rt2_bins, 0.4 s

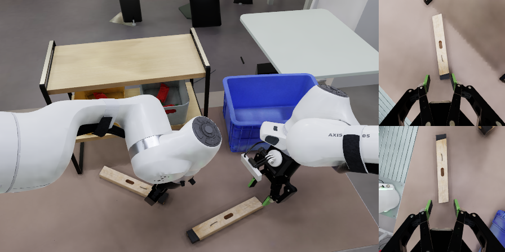R 332 -272 65, -14 40 -91, 95 32 0, 62. L 390 7 63, 23 34 -91, 77 -63 -4, 62. Camera -69 -11 806, 68 -11 -73, -16 -99 0

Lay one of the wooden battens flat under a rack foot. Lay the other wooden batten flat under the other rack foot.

0 128 128 128 128 128 128 75 131 120 127 125 122 140 75
